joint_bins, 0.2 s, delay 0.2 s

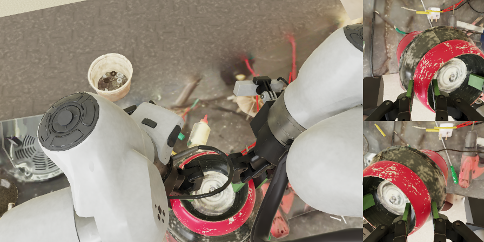R joints 29 -25 -3 -148 21 127 14, 353 -72 269, -5 31 -95, 2 -95 -31, 31. L joints 3 -27 -29 -147 -37 124 -4, 356 50 269, -1 -31 -95, 3 -95 31, 29. Camera 136 103 973, 45 -12 -88, -26 -96 0

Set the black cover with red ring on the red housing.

128 128 129 125 129 131 128 1 127 127 127 124 126 131 128 0
